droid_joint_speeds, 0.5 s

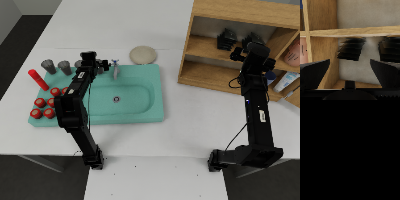R joints -9 76 83 -20 21 4, 397 -424 317, 85 -48 -20, 49 87 2, 87. L joints 6 103 81 -14 -3 -1, 518 347 118, 81 11 -58, -13 99 0, 69. Camera -193 29 837, 54 1 -84, 1 -100 0

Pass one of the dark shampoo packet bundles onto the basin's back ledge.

[-0.14, 0.45, 0.37, 0.09, -0.14, -0.03, 0.00, 0.00, -0.05, 0.08, -0.13, 0.02, 0.00, 0.05]
